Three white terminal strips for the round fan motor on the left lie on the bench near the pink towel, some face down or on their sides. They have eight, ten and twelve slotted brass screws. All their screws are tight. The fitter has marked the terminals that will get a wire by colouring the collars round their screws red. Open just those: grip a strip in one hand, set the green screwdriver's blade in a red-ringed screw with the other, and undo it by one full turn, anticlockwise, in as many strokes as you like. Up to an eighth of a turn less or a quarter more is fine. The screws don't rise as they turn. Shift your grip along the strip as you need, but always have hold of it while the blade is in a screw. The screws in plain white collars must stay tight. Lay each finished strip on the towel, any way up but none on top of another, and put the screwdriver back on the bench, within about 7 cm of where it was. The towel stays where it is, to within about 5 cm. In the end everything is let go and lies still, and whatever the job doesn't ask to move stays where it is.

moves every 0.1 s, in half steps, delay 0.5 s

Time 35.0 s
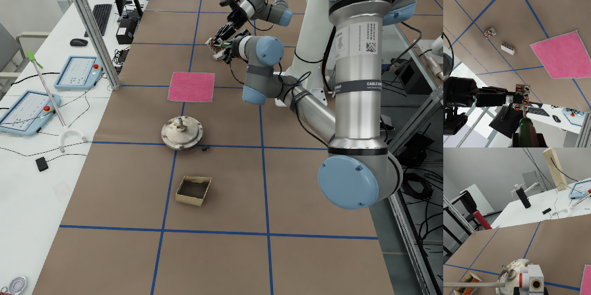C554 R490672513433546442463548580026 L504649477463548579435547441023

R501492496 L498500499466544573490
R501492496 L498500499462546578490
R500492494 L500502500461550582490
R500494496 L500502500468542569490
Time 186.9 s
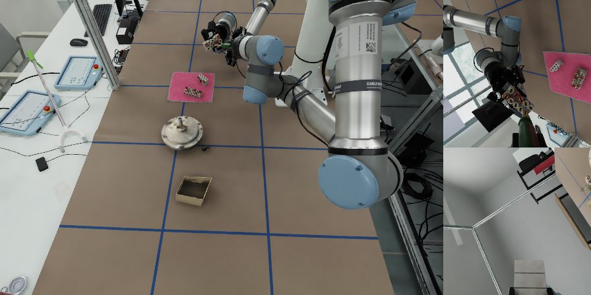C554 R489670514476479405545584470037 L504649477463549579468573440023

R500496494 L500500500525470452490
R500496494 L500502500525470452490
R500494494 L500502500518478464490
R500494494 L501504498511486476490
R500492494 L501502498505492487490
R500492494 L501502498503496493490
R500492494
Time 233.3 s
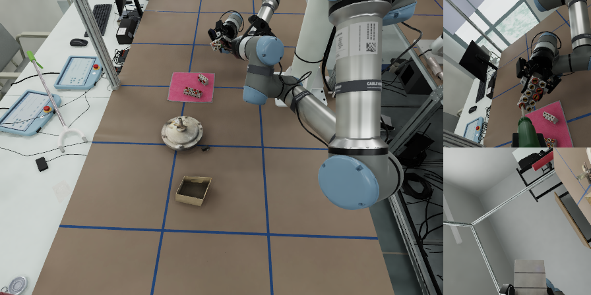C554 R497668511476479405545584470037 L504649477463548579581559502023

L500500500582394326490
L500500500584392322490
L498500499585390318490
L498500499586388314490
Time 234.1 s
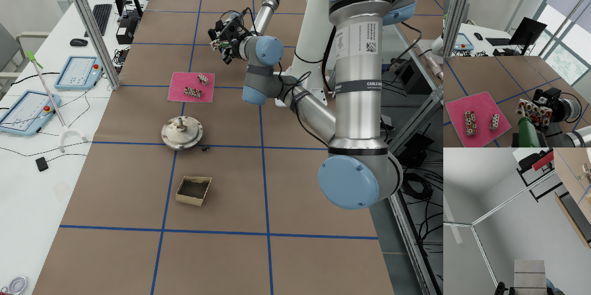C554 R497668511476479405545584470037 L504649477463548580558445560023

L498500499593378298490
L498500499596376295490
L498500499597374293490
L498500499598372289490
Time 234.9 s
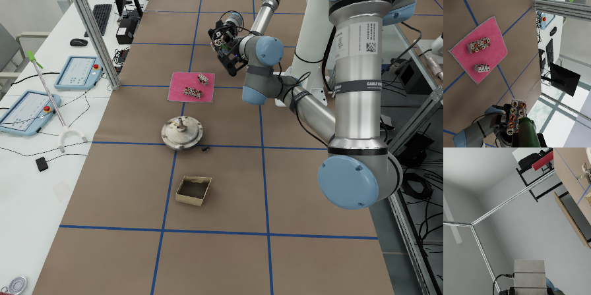C554 R497668511476479405545584470037 L504649477463548580437424517023

L498500499606362273490
L500500500607360271490
L500500500608358267490
L500500500610356263490
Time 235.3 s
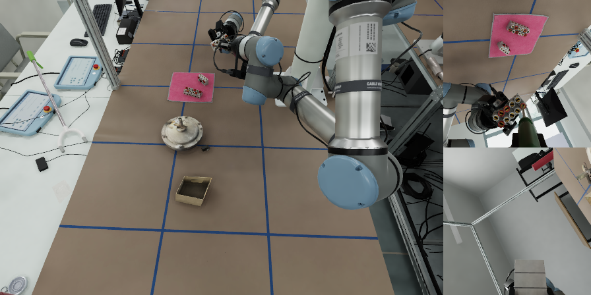C554 R497668511476479405545584470037 L504649477463548579408471475023

L500500500610356262490
L498500499597374293490
L498500499582394326490
L498500499566414358490
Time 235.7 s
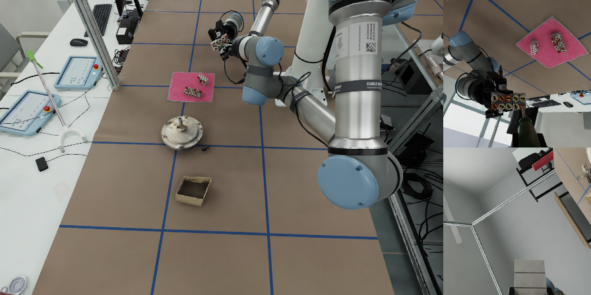C554 R497668511476479405545584470037 L504650477463548579423532445023

L500500500551434391490
L500500500535454423490
L500500500521472455490
L500500500511484476490
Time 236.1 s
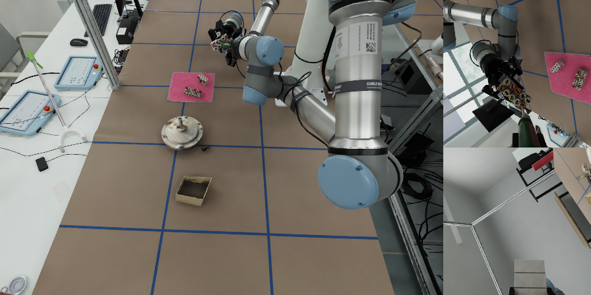C554 R497668511476479405545584470037 L504649477463548579476578442023

L500500500504492489490
L500500500502496494490
hold
hold
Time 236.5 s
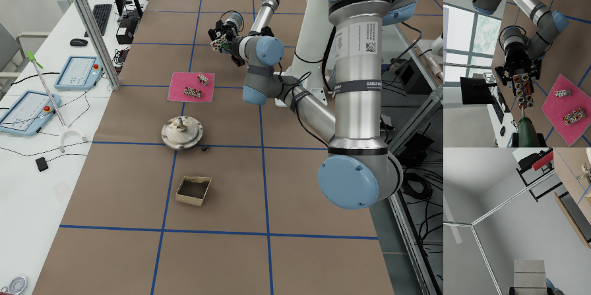C554 R497668511476479405545584470037 L504649477463548579530587461023

hold
hold
R499502504 L501500498496508511490
R497504507 L501500498490514522490
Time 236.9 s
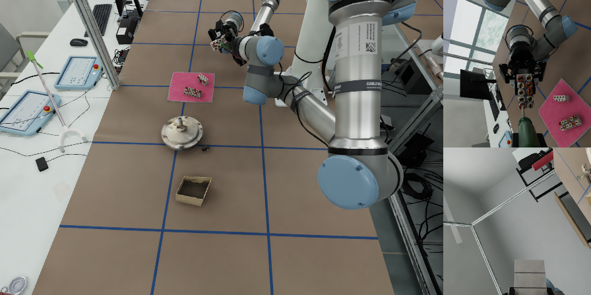C554 R497668511476479405545584470037 L504649477463548579538586466023

R496506511 L501500498487518529490
R494508515 L498500499486520533490
R493508514 L498500499485520535490
R494508511 L498500499484522537490
R493508512 L498498499477528549490
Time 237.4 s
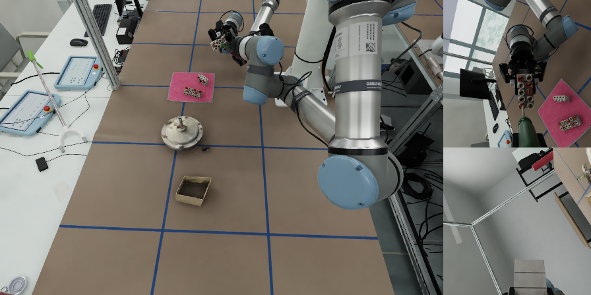C554 R497668511476479405545584470037 L504649477463548579538586465023

R493508512 L498500499471536560490
R493508512 L498500499473534556490
R493508512 L500500500471536560490
R493508512 L500498500471538562490
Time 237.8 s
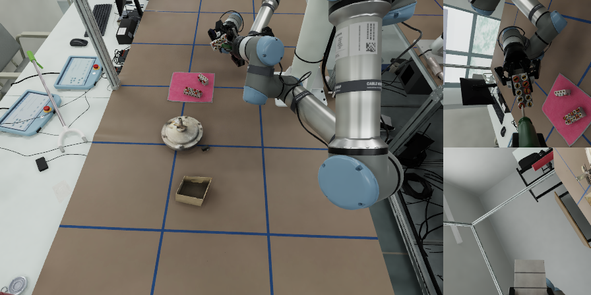C554 R497668512476479405545584470037 L504649477463548579524588458023

R494508511 L500496500474536559490
R494508511 L500496500481528544490
R494508511 L500496500487518529490
R494508511 L499498502494510517490
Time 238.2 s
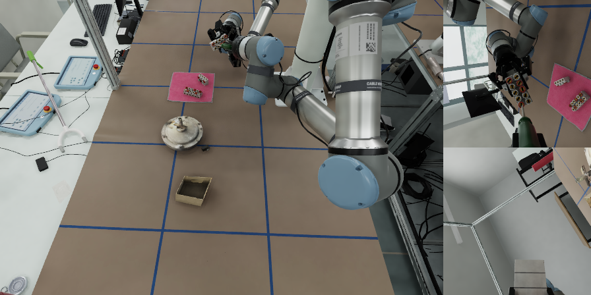C554 R497669513476479405545584470037 L504650477463549579499585447023

R495506509 L497498501497504509490
R495506509
R495506509
R495506509
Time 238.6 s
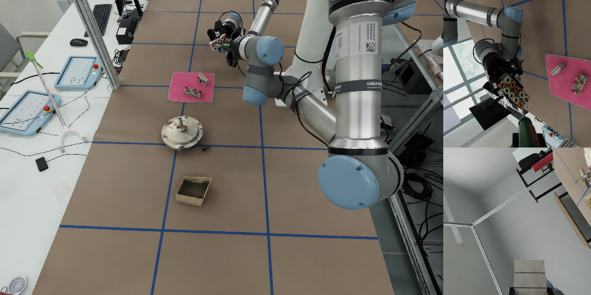C554 R496670515476479405545584470037 L504650477463549579473576441023

R497504509
R497504509
R497504509
R495504509
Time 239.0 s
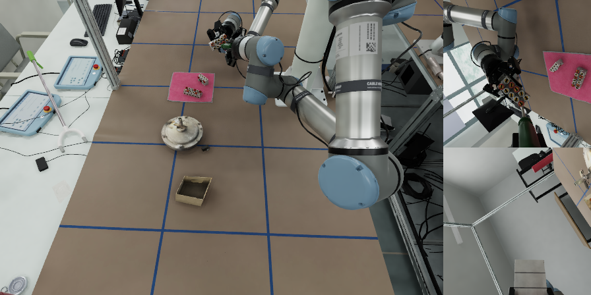C554 R496670515476479405545584470037 L504649477463549579467573440023

R495504507
R495504507
R495506507
R495506507
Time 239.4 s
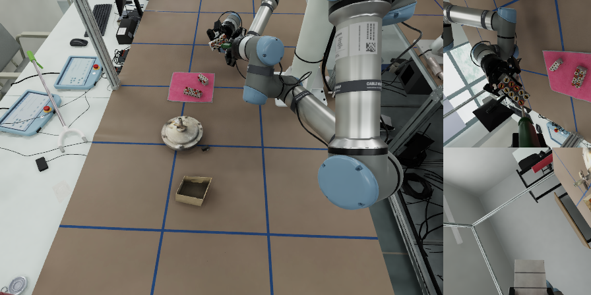C554 R495671516476479405545584470037 L504649477462548579466572440023

R495506507
R496504505
R497504503
R499502504
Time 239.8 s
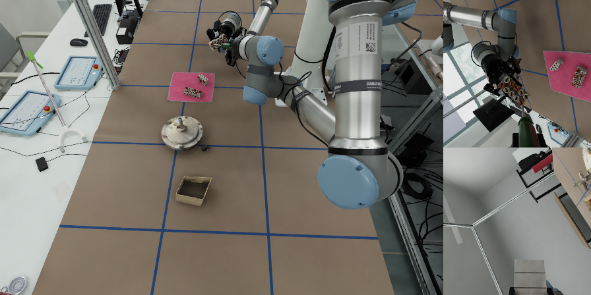C554 R495671517476479405545584470037 L504649477462548579467573440023

hold
hold
hold
hold
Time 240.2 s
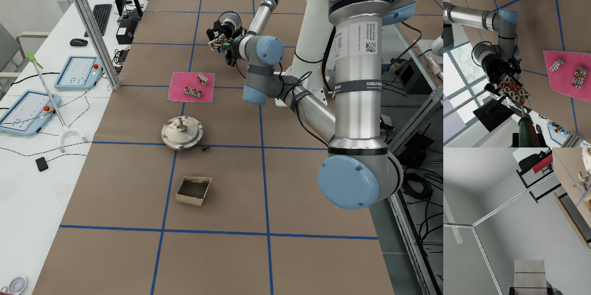C554 R495672518476479405545584470037 L504649477462548579467573440023

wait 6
R497504497504500501490
R488510493509504505490
R477522487517508511490
R461538479527514519490
R446556473538518525490
R430574472550524532490
R415590470563526538490
R403604474573526544490
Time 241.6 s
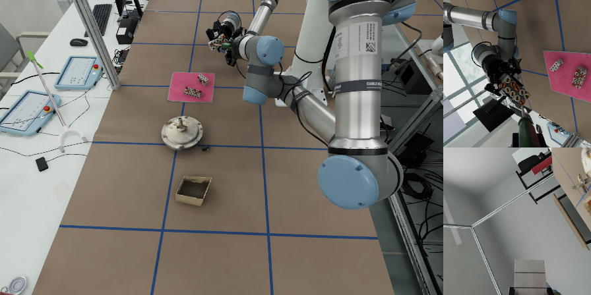C554 R494672518476480405544585471037 L504649477462548579467573440023

R396620482582524550490
R389632495592522551490
R385642510599518554490
R383648527608514553490
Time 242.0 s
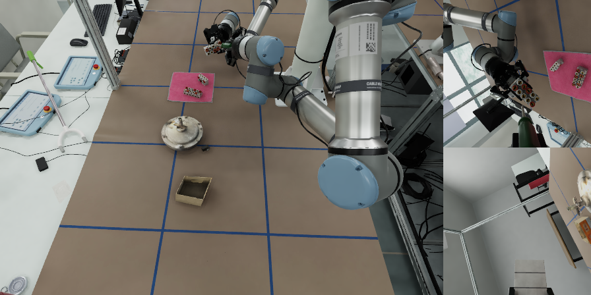C554 R488678515470491405534592481037 L504649477462548579467573440023

R387650545613508553490
R391650564617502548490
R400646580618496544490
R407638595618490538490
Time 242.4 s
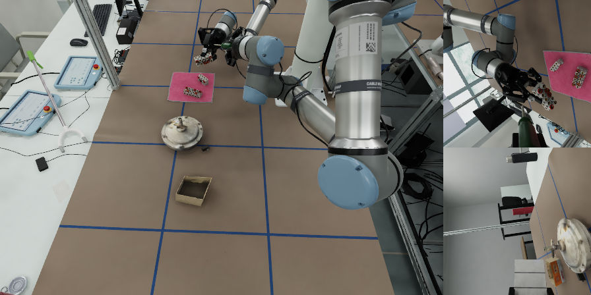C554 R476693512459515410515598510037 L504649477462548579467573440023

R418628606614486532490
R428616614610482526490
R440602616604480520490
R451586614595478514490
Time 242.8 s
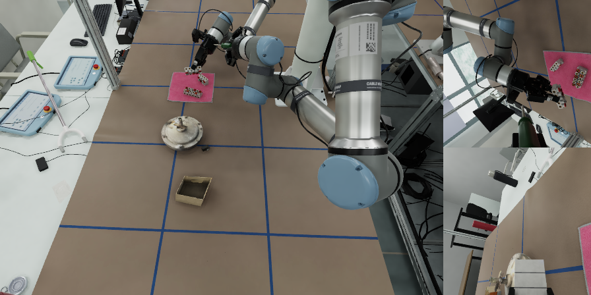C554 R462711517449544426496585553037 L504649477462548579467573440023

R460572607585480508490
R469556595571482505490
R477542579557484502490
R485528556542488501490
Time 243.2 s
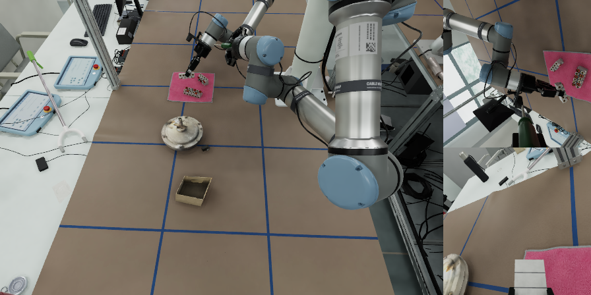C554 R452727529443566451482549586037 L504649477462548579467573440023

R491516535528492500490
R495508519515496499490
R497502507506498500490
R497500503
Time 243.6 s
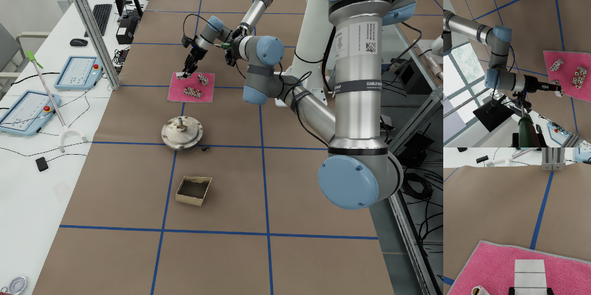C554 R447737542443578473473514595037 L504649477462548579467573440023

hold
hold
R499512497
R499538497
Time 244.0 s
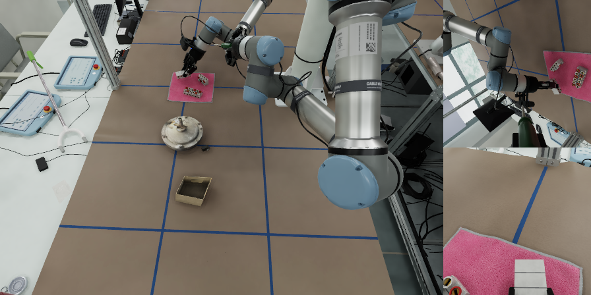C554 R446740548444581481469501595037 L504649477462548579467573440023

R500552500
R503548499
R505536498
R505522498
R503512497
R503506497
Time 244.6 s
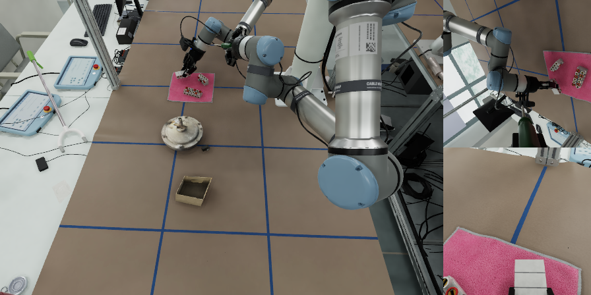C554 R445741548444581482469500595037 L504649477462548579467573440023

R503504497
R503502499
hold
hold
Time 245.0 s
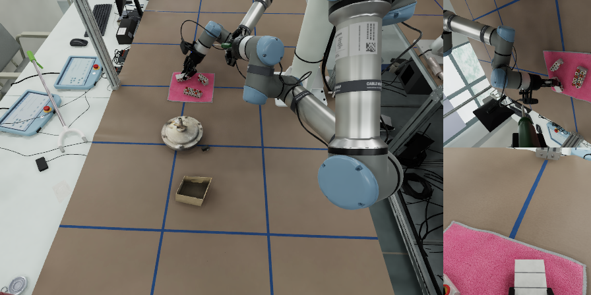C554 R445745548444581482469500595037 L504649477462548579467573440023

hold
R502498501501500498516
R502498501501500498516
R502498501501500498516
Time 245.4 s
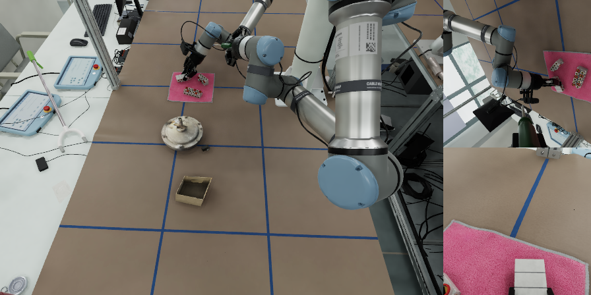C554 R445746548444581482469500595037 L504649477462548579467573440023

R502498501502500501516
R504488501500500500516
R503478503
R505468504
R506464507
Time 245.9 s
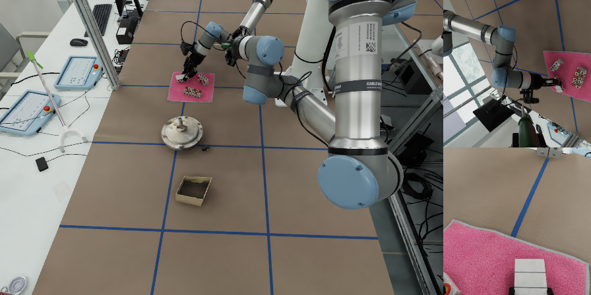C554 R445746548444581482469500595037 L504649477462548579467573440023

R508462507
R507460509
R505458508
R505458510
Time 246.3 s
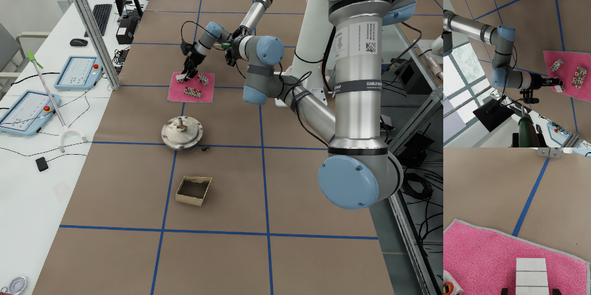C554 R446746548444581482469500595053 L504649477462548579467573440023

R503466510
R501476509
R500484506
R498490506
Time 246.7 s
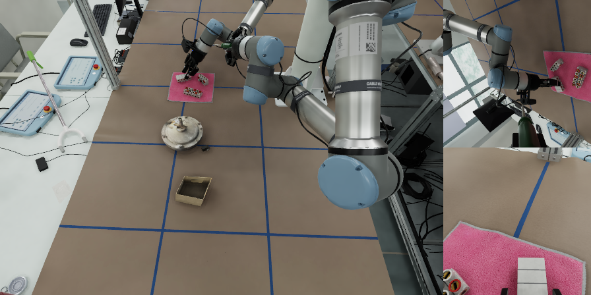C554 R447742548444581481469500595053 L504649477462548579467573440023

R496494505
R496496505
R496496505
R497498503
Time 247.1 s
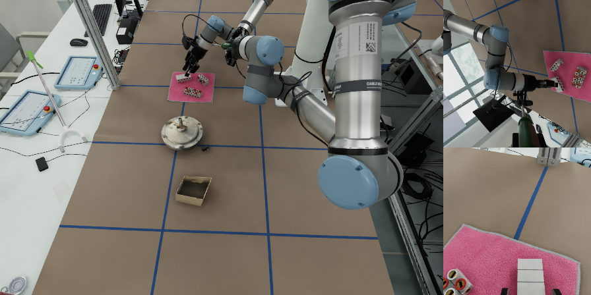C554 R448738548444581481469500595053 L504649477462548579467573440023

hold
hold
hold
hold
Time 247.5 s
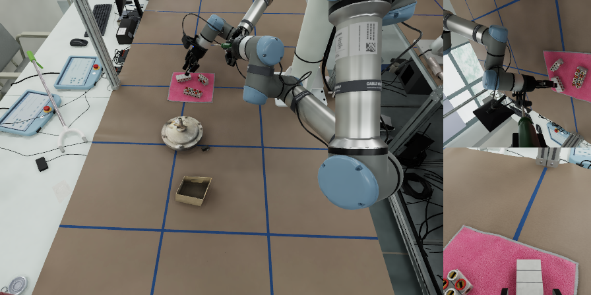C554 R448737549444581482469500595053 L504649477462548579467573440023

R501500496
R505492487495504496500
R510478474487510489500
R517462459479518482500
R524440443469524474500
R533420429461532466500
R542402417455538460500
R551386410451544454500
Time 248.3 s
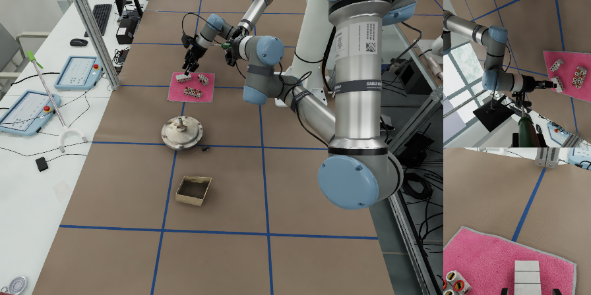C554 R448737549444581482470501595053 L504649477462548579467573440023

R561370405447548446500
R570356404447552442500
R580344406448554438500
R587334409451554432500
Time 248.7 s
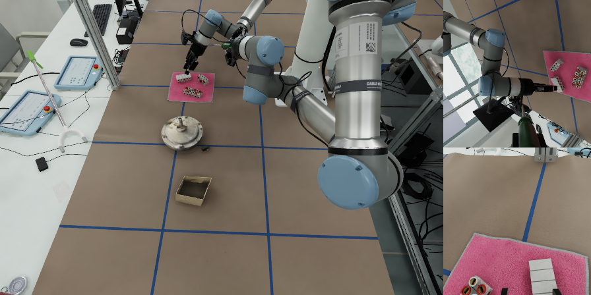C554 R450731543451584477479514597053 L504649477462548579467573440023

R594330415455554432500
R599326424458552429500
R600328433464550431500
R600334443469548433500
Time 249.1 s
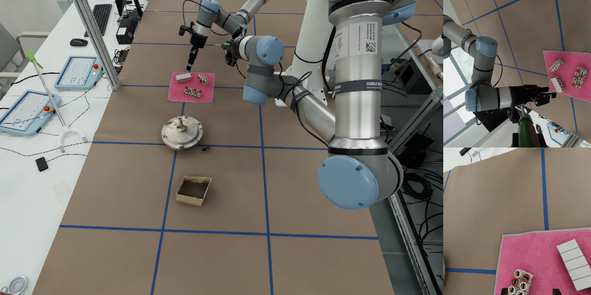C554 R457717532463587467504536593053 L504649477462548579467573440023

R597344453474544437500
R589358461479538443500
R580376470483532449500
R566398478488526459500
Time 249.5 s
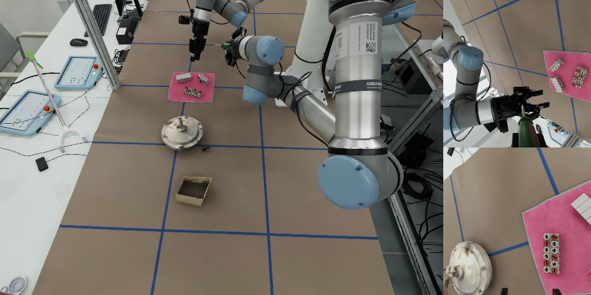C554 R468697522480588456536548580053 L504649477462548579467573440023

R549424484492518469500
R531450490494512481500
R517470494498506489500
R510482497498502495500
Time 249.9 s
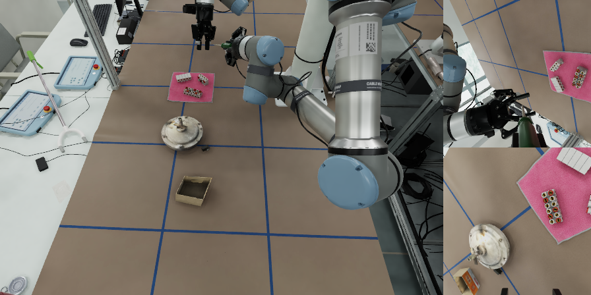C554 R479679516494586449562543566053 L504649477462548579467573440023

R505490498
R503492499
R501494498
R501496498
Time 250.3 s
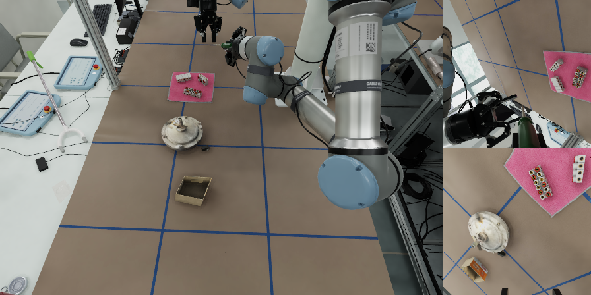C554 R486669513502584446573536558053 L504649477462548579467573440023

hold
hold
hold
hold
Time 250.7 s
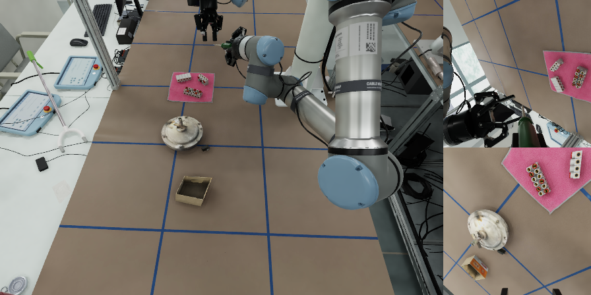C554 R487668513503584445574535557053 L504649477462548579467573440023

R507490488500504496500
R522462457496512488500
R545424419490524475500
R570388381487534461500
R589362360486538452500
R592358362487538450500
R581380387488532457500
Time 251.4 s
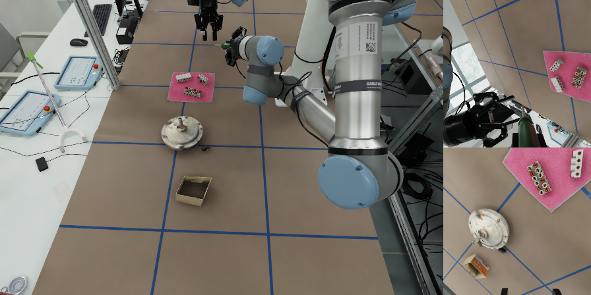C554 R487667513503583445574536557053 L504649477462548579467573440023

R559418422492522469500
R536452454496514482500
R520476475500508489500
R511492489500504494500
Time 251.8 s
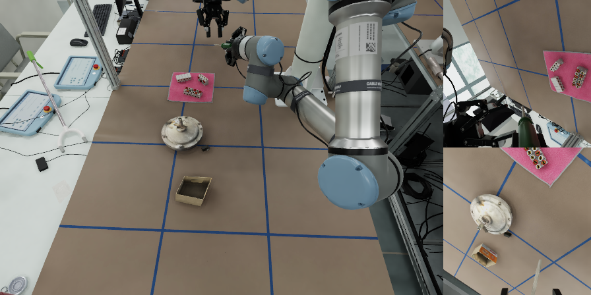C554 R493655500506580440585528546053 L504649477462548579467573440023

R507498494
R503502497
R503504499
R503504499
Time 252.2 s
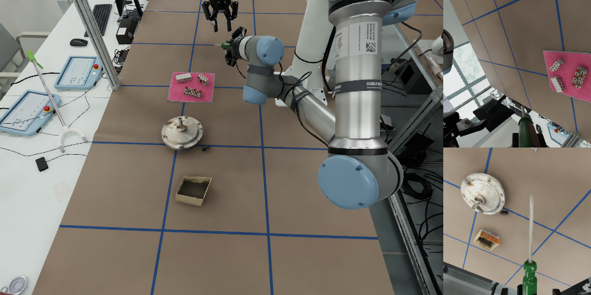C554 R501643490511576436592517535053 L504649477462548579467573440023

hold
hold
hold
hold
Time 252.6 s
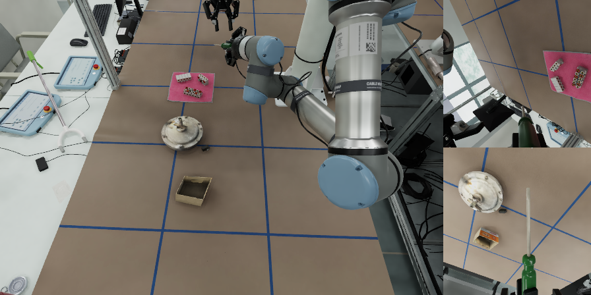C554 R502642489511576436593515534053 L504649477462548579467573440023

hold
R500522483
R506562449
R511582431
R510570438
R509550454
R506528472
R503512486
R503504493
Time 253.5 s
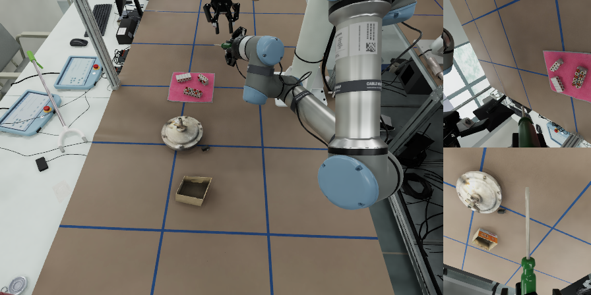C554 R502645486512576436593515534053 L504649477462548579467573440023

R501500496
hold
hold
hold
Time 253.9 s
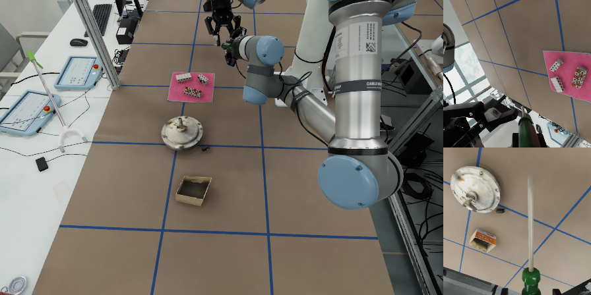C554 R503652480511576436593515534053 L504649477462548579467573440023

hold
hold
R500500500500500500460
R500500500500500500460
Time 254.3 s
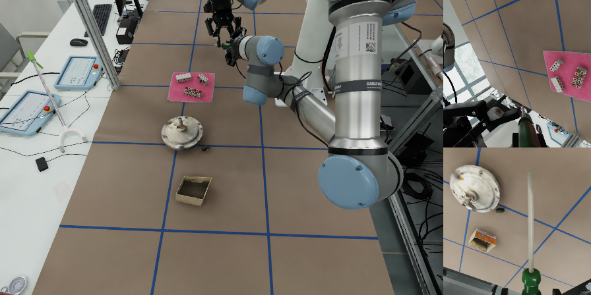C554 R504653480511576436593515534053 L504649477462548579467573440023

R500500500500500500460
hold
R500500500500500500460
R500500500500500500470
R497500501500500500477
R497500501500500500477
